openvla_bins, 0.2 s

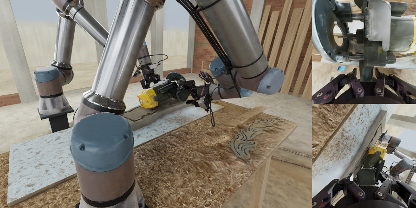R 135 -43 844, -66 7 75, -56 -71 -43, 88. L -12 -80 1048, 29 93 23, -74 37 -56, 66. Camera 399, -1 -93 -36

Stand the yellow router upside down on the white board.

127 128 129 128 128 128 255 129 130 128 128 128 128 190
